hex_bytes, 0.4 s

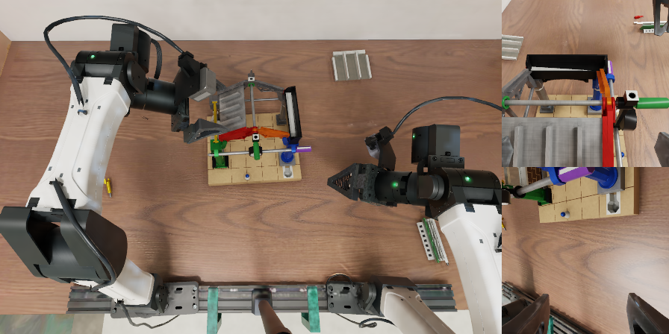R 189 594 170, -62 74 26, 76 65 -1, 49. L -57 517 304, 87 49 8, 9 0 -100, 92. Camera 784, 0 94 33, 100 0 0

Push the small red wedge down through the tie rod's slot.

7E1A6D7076C96FE772781800800800800800800002
